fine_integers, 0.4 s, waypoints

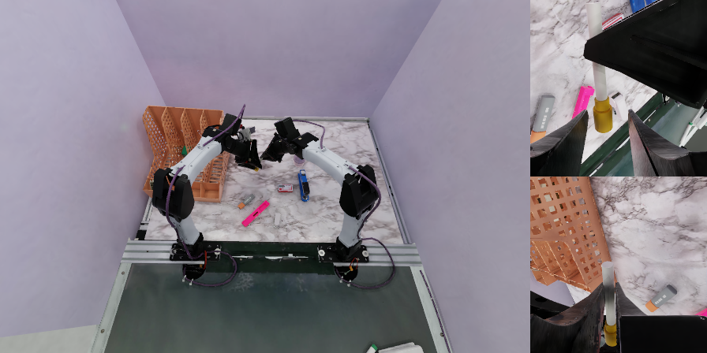R 371 31 170, 44 50 -74, -26 -72 -64, 8. L 316 60 176, 14 -68 -72, -26 -72 64, 35. Camera -180 34 939, 50 -1 -86, 1 -100 2
37078,3124,16979,-24056,5265,-4535,837,31612,5955,17612,23774,-2490,2888,3476

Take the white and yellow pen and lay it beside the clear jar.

36287,1836,18146,-24128,5261,-4570,0,31197,9166,20016,24319,-2485,2960,3472
